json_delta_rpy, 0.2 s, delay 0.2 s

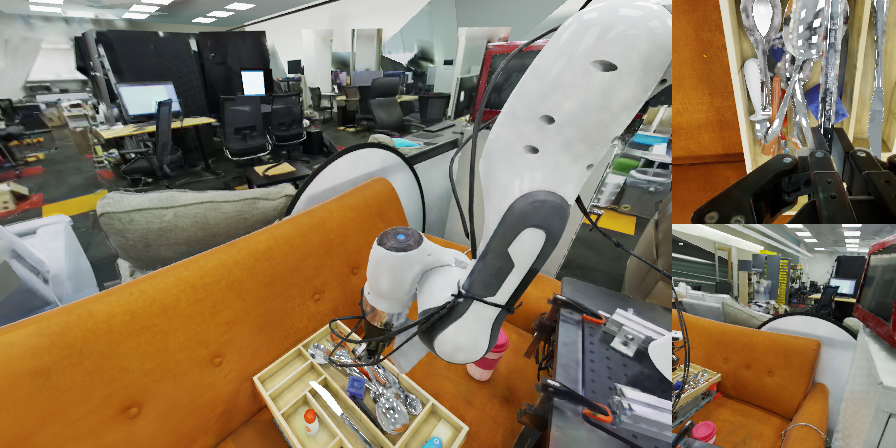R 506 251 336, 12 -2 -99, 23 97 1, 11. Camera 324 594 907, 55 -68 -50, -79 -61 -3

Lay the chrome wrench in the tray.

{"arm": {"position": {"x": -6.7, "y": 52.7, "z": -15.4}, "rotation": {"roll": -0.1, "pitch": -0.9, "yaw": 0.7}, "grip": 0.00}}
